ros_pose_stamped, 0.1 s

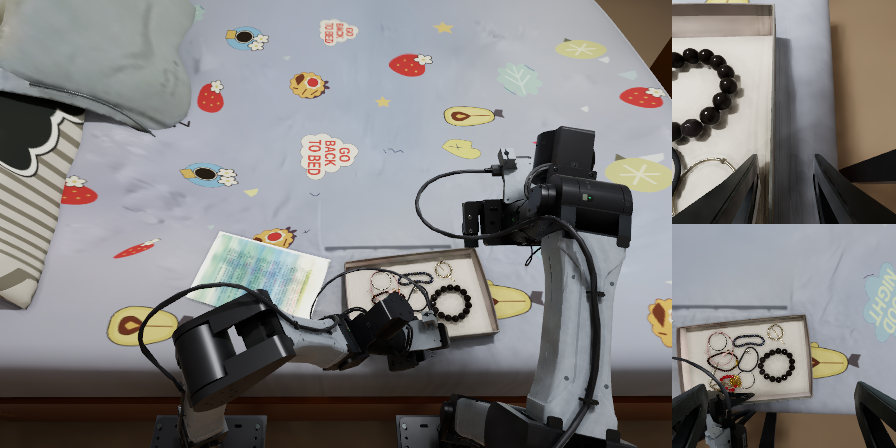R 276 -270 314, 47 0 -88, 3 -100 1, 98. L 168 -194 42, 11 -78 -62, -99 -9 -7, 38. Camera -83 -9 869, 55 0 -84, 0 -100 0
right_pose: {position: {x: 0.2759, y: -0.2703, z: 0.3139}, orientation: {x: 0.970, y: 0.013, z: 0.244, w: 0.001}}
right_gripper: {position: 0.0982}
left_pose: {position: {x: 0.1677, y: -0.1945, z: 0.0423}, orientation: {x: 0.654, y: -0.617, z: 0.344, w: 0.272}}
left_gripper: {position: 0.0377}

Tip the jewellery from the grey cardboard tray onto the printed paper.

left_pose: {position: {x: 0.1730, y: -0.1931, z: 0.0446}, orientation: {x: 0.653, y: -0.617, z: 0.345, w: 0.271}}
left_gripper: {position: 0.0000}
